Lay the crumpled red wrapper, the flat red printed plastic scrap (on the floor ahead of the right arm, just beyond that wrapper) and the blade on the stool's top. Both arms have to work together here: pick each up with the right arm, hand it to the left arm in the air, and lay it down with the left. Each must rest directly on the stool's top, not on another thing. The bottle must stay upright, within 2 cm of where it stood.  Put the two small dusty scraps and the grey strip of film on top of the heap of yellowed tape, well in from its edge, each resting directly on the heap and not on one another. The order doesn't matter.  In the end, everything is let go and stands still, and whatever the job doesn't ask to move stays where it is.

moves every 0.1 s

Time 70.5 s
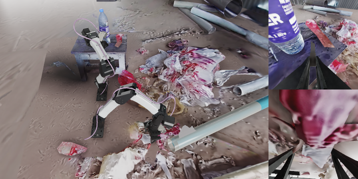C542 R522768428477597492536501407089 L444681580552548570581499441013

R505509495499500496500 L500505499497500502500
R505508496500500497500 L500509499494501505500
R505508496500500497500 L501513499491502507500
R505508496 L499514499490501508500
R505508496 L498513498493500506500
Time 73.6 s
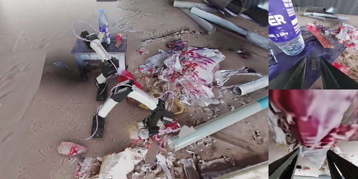C542 R520761431476597491539501408066 L444681581555539573580500440033

R505475505499500495490 L504494499503502496500
R505476504499500495490 L503495499502502497500
R505476504499500495490 L503496499502502497500
R505477504499500495490 L503496499502502497500
R505480503500501496490 L503497499501501497500
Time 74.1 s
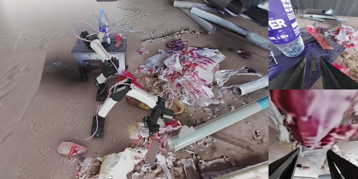C542 R521757432479597490540499408066 L445680581557537574579500439033

R503487502 L502498499
R500496501
R498502501
R499503500
R500503500
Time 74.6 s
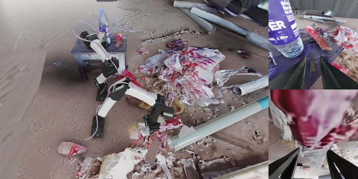C542 R521754432480598491539499408066 L445679580558535574579499438033

R500503500
R500503500
R500503499
R500503499
R500503499
R500503499
R500502500
R500496514501505499490 L506500498501503502500
R501490528502510498490 L513500496501507503500
R501488532503512497490 L515499495502508504500
R500482538504514496490 L517500494503509505500
R501476539505517495490 L516500494504508506500
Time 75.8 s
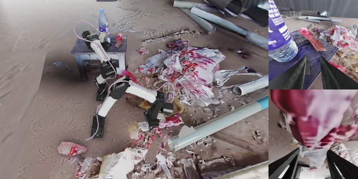C542 R522753442480598496529501404065 L451679578564535568573501431033

R501474534504516494490 L513501495503507506500
R501472537504517494490 L512501496503507506500
R502471539505519494490 L512502496504507506500
R502473535505517494490 L511502496504507506500
R503472537505518494490 L511502495504506506500
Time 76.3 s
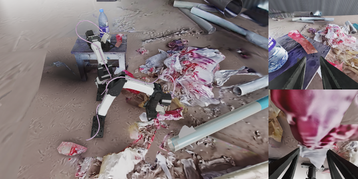C542 R522747455484599503513505401065 L457679576571535561564505423033

R503471538505519493490 L511501495505507506500
R503473534505517494490 L510501495504506506500
R503472536506517493490 L510502495505506506500
R504470537506519493490 L511502494505506506500
R504473533506516493490 L509502495505505505500
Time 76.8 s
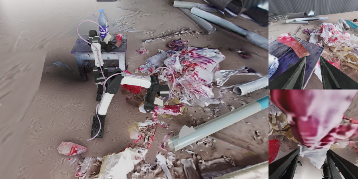C542 R522740470490599511492510401065 L463679572577536552553510415033

R505471536507517492490 L509501495505505505540
R506470537507518492490 L510502495506506505540
R507473532506516492490 L509502496505505504536
R509470535507517491490 L508502496506505504517
R510469537508519490490 L509502496506505504509
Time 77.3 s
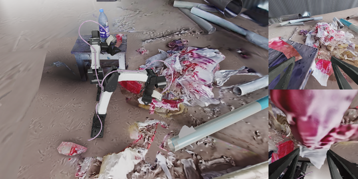C542 R521734483495598518474516405065 L468680568582536545543513411089

R510472531507516491490 L508501496506505504500
R510477521506511491490 L508501495506505503500
R510482509504507493490 L509501495507506503500
R509486504503504493490 L511503492507507503500
R508487503503502493490 L513503491507508503500
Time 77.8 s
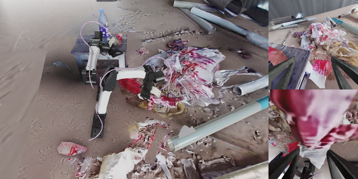C542 R521730489499598521464519409065 L473682563587537534530516406089

R508487503503501493490 L512503492508507502500
R508487502502501493490 L512503494508507502500
R506489502502500494490 L511503494508506501500
R505493501501500496490 L511502494508506501500
R504496501 L511502494508505500500
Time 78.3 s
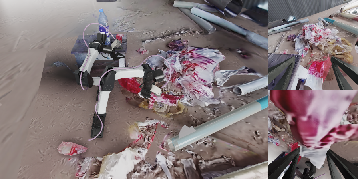C542 R523727489505597523465523409065 L479685557590537521515519403089

R503499500 L512502494508505499500
L512502495507505499500
L512502496507505499500
L512501496507505498500
L512502495507505498500
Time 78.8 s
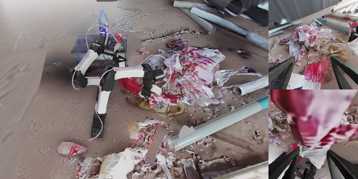C542 R523727490506597524465524410065 L484689551592537509501521402089

L513502494507504497500
L513502493507504497500
L514503494507504497500
L514502495507503496500
L514502495506503496500
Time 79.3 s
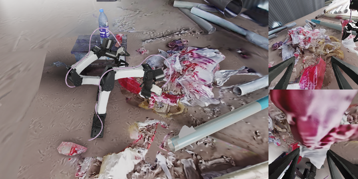C542 R523727490506597524465524410065 L489693545593537499490522403089

L514502494506503495500
L515501494506502495500
L516502493505502495500
L516502492505502494500
L516502493505501494500
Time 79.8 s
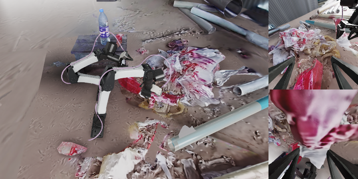C542 R523727490506597524465524410065 L495700538592538487477522405089

L516502492504501494500
L517501491504501493500
L517502491504500493500
L517503490503500493500
L517502490503500493500
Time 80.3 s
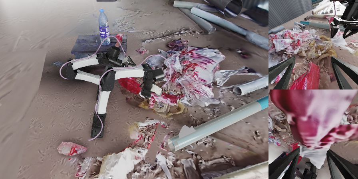C542 R523727490506597524465524410065 L499706530590538479469522408089

L518502489503500493500
L518503488502499493500
L517504487502499493500
L516503487502498493500
L516502486501498493500
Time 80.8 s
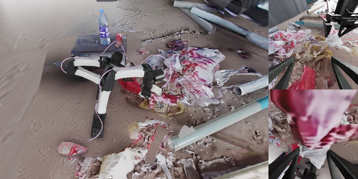C542 R523727490505597524465524410065 L503714521588539472461522411089

L516502485501498492500
L515503485501497492500
L514502484500497492500
L514500484500497491500
L513500484499496491500
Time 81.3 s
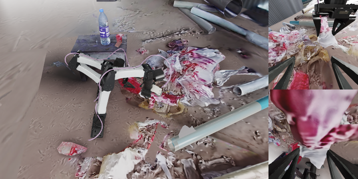C542 R523727490505597524465524410065 L505723511585541467455522413089

L512500483499495491500
L511499482499495490500
L510498483499494490500
L510491493498493490500
L510489494497493490500
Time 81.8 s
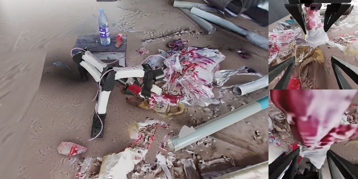C542 R523727490505597524465524410065 L506731501583543465452523415089

L509488494497493489500
L508491491497494490500
L506490494498495491500
L507488498497494491500
L507486498497494491500
